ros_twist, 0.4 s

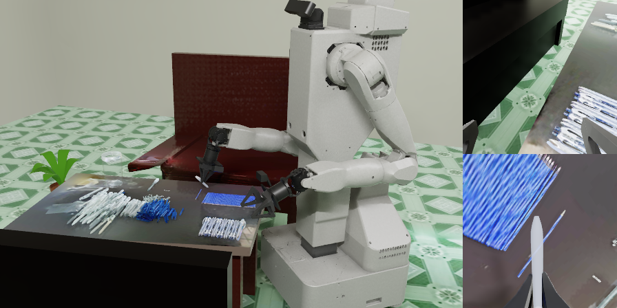R 471 -192 62, 32 1 -95, 94 10 32, 8. L 437 258 131, 92 2 -40, 2 -100 -1, 89. Camera 987 1650 880, -31 -89 -34, -94 33 0

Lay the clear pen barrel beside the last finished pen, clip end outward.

right_twist: {linear: {x: 0.037, y: 0.095, z: 0.001}, angular: {x: -0.01, y: -0.01, z: 0.72}}
right_gripper: {position: 0.000}
left_twist: {linear: {x: 0.000, y: 0.000, z: 0.000}, angular: {x: 0.00, y: 0.00, z: 0.00}}
left_gripper: {position: 0.089}
